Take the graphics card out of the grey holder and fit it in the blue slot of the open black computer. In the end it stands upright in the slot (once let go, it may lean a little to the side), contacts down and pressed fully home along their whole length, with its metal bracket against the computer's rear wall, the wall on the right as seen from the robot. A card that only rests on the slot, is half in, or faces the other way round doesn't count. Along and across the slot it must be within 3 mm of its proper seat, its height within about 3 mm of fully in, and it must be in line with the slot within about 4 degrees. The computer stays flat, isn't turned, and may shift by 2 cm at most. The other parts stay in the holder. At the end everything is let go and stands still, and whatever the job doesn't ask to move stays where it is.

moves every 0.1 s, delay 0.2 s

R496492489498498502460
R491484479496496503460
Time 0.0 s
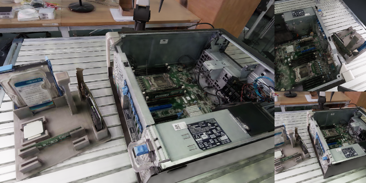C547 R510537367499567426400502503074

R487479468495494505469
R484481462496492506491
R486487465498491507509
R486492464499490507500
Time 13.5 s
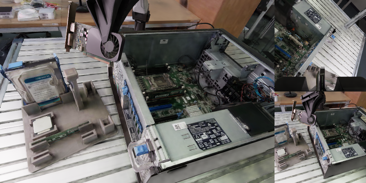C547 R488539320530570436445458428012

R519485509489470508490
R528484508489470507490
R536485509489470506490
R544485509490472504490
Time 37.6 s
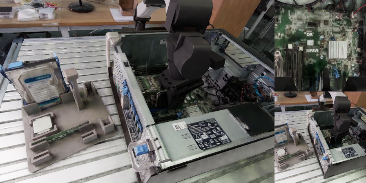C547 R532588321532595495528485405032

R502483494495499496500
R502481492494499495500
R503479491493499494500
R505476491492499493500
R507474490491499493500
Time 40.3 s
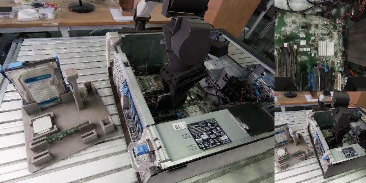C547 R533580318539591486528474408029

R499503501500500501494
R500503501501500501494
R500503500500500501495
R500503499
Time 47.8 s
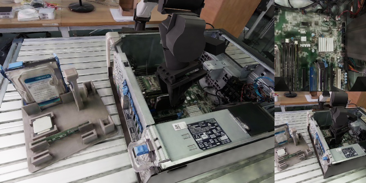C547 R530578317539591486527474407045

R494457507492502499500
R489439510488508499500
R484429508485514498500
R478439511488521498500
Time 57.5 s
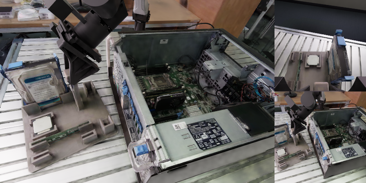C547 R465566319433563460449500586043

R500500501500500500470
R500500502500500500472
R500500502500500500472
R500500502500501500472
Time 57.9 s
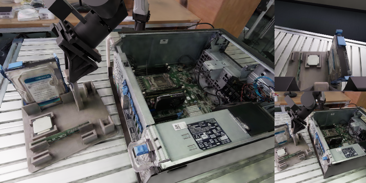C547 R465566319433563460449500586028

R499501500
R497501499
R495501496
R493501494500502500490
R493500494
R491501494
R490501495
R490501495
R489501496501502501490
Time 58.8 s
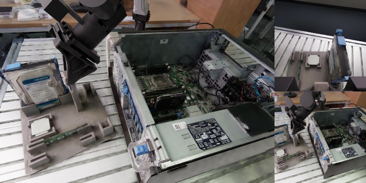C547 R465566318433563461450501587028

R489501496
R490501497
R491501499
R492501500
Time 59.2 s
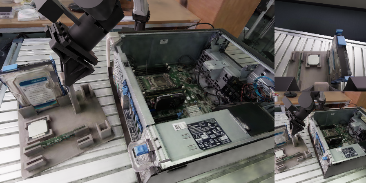C547 R464566316433563461451502587028

R492501500
R492501500
R493502501
R494501501
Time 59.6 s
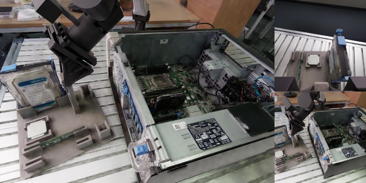C547 R463566316433564461451502587028

R495502502
R495501502
R495501502
R495501502
R496502502
R496501502
R498501502
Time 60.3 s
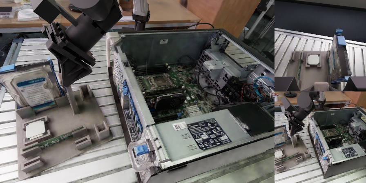C547 R462566315433563461451502587028

R498501502
R498501502
R498501502
R498501502
R498501502
R498501502
R499501501
R499501502
R499501502
R499501502
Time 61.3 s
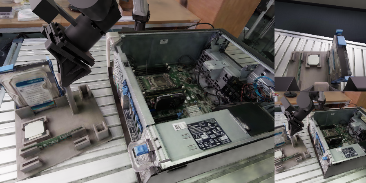C547 R462566315433563461451502587028

R500501502
R500501502
R500501502
R500501502501501500517
R500501502501501500517
R500501502501501500517
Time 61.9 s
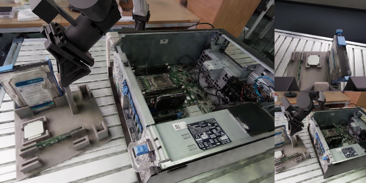C547 R462566315432563461451502587028

R507501498499498497500
R510501496499497496500
R510501496499497496500
R510501496499497496500
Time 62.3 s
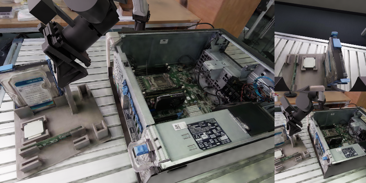C547 R459566317429561465454498589045

R510501496499497496500
R514495499499497496500
R516488501498498497500
R520474505498498498500
R523460511498499498500
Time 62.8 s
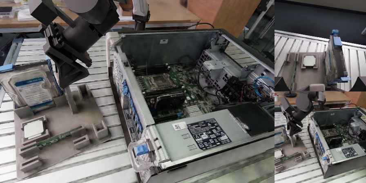C547 R460567317430562465453497588045

R526441516497499499500
R525424520494500500500
R517430515492500501500
R513434515491501501500
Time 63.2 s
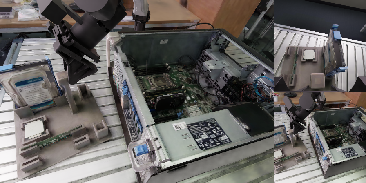C547 R465564320432566467452494587045

R510443515493501501500
R508459511495501501500
R507469506495501501500
R506480503496501501500
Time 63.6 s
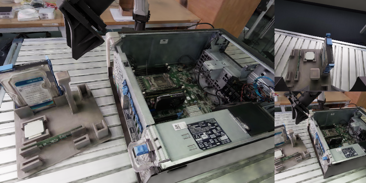C547 R468548324432565465452497588045

R505484501496500501500
R504484498494500501500
R504484496494500501500
R503485496494500501500
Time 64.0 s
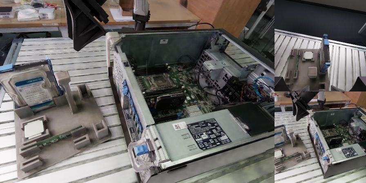C547 R469546326432565466452496588045

R502484496494500501500
R500485497494501501500
R499486498495501501500
R499490498496501501500
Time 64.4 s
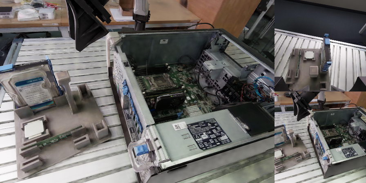C547 R470546326432565466452496588045

R499495498
hold
R500503499
R500504500
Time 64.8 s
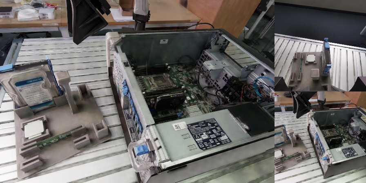C547 R470541326431562463453500588045

R500504500
R500505500
R500505500
R500505500
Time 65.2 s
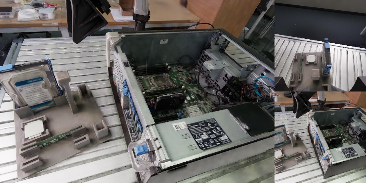C547 R470541325431562462453501588045

R500504500
R500504500
R500504500
R500504500
R500505500
R500505500
R500505500
R500505500
R500506501
R501504501
R501503501
R500503501
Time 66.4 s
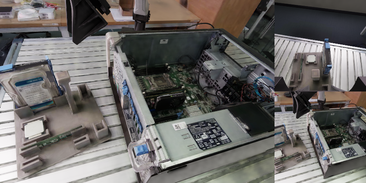C547 R470541325431562463453500588045

R500502501
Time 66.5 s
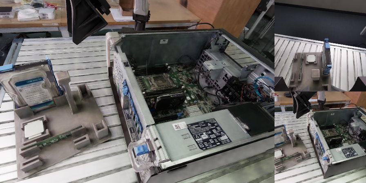C547 R470541325431562463453500588045

done
